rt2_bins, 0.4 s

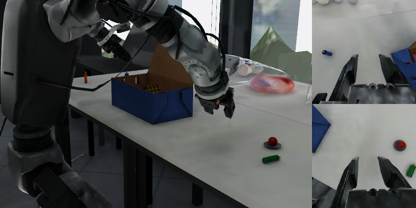R 260 -303 74, 58 32 -75, 40 -91 -8, 37. L 340 224 105, 65 -24 -72, -28 -96 7, 42. Camera -313 -909 326, 54 80 -27, 83 -56 0

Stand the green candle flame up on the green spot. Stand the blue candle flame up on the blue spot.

0 124 83 120 118 134 73 155 139 159 118 133 135 185 147
